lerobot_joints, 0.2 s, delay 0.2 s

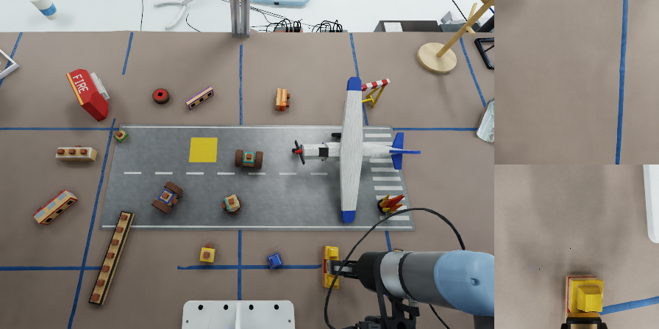R joints 10 -94 119 -57 97 -90, 198 -239 47, 2 26 -97, 9 96 26, 31. L joints -92 -88 -91 -74 -134 16, 409 878 193, -22 1 -98, -3 -100 0, 88. Camera 226 -18 691, 35 -1 -94, -1 -100 1
{"right_j1.pos": 10.3, "right_j2.pos": -93.5, "right_j3.pos": 119.0, "right_j4.pos": -56.8, "right_j5.pos": 96.9, "right_j6.pos": -90.3, "right_grip.pos": 35, "left_j1.pos": -91.5, "left_j2.pos": -87.6, "left_j3.pos": -90.7, "left_j4.pos": -73.8, "left_j5.pos": -134.1, "left_j6.pos": 15.5, "left_grip.pos": 100}

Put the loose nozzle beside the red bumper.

{"right_j1.pos": 10.4, "right_j2.pos": -91.1, "right_j3.pos": 119.5, "right_j4.pos": -62.3, "right_j5.pos": 96.9, "right_j6.pos": -90.6, "right_grip.pos": 0, "left_j1.pos": -91.5, "left_j2.pos": -87.6, "left_j3.pos": -90.7, "left_j4.pos": -73.8, "left_j5.pos": -134.1, "left_j6.pos": 15.5, "left_grip.pos": 100}
